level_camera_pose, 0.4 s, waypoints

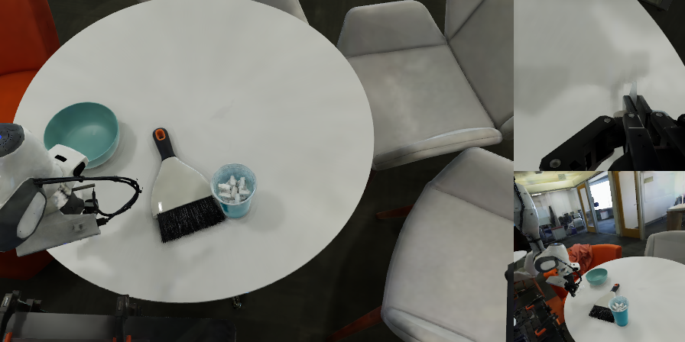R -364 873 318, -1 100 -3, -95 -1 -31, 8. Camera 928, 1 89 46, 100 -1 0
R409718329499600497405499469008

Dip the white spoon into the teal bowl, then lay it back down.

R410724329500600500405500468000
